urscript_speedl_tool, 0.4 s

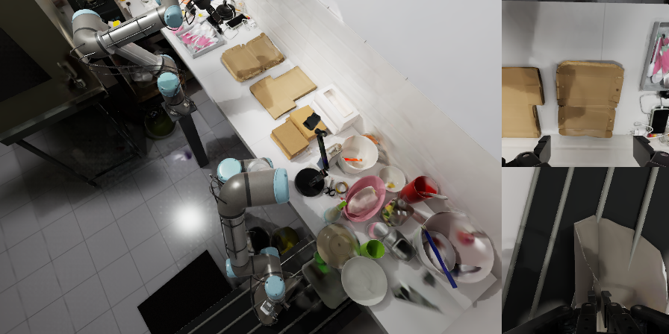R 127 1392 -112, 12 97 -22, -75 23 62, 9. L -176 969 1217, 37 90 25, -57 1 82, 88. Camera 1518, 0 93 38, 100 0 0

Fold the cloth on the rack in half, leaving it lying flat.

speedl(in_tool([-0.004, 0.181, 0.054, 0.38, -0.04, 0.14]), a=5) # right
rq_move(255) # right
speedl(in_tool([0.000, 0.000, 0.000, 0.00, 0.00, 0.00]), a=5) # left
rq_move(0) # left
